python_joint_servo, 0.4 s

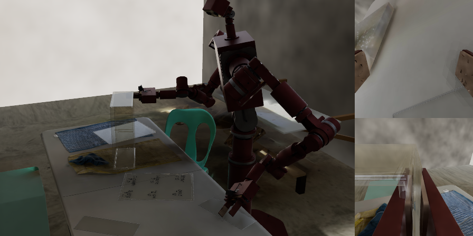R joints 133 -83 -131 -103 -33 52 50, 582 -148 304, 100 10 -1, 10 -100 0, 3. L joints 124 64 -45 -95 78 85 -99, 126 546 51, 60 64 -49, 39 -76 -52, 73. Base. Head 22 60. Camera 295 1954 951, 1 -94 -34, -100 -2 0
right.servo_j([2.313, -1.442, -2.282, -1.793, -0.578, 0.901, 0.873])
right.gripper.move(0.003)
left.servo_j([2.168, 1.125, -0.790, -1.658, 1.363, 1.477, -1.720])
left.gripper.move(0.073)
base.move(0.000, 0.000, 0.000)
head.move(0.391, 1.050)

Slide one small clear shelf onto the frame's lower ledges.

right.gripper.move(0.000)
left.servo_j([2.109, 1.039, -0.776, -1.874, 1.057, 1.375, -1.954])
left.gripper.move(0.074)
